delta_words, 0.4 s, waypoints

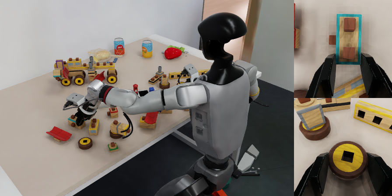R 163 740 1268, -59 50 64, 74 0 68, 51. L -266 727 963, -44 87 24, 47 0 88, 31. Camera 754, 0 54 84, 100 1 0

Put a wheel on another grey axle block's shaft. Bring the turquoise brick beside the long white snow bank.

R left 19 up 76 ccw 8 close 14 L right 0 tipaway 0 close 14
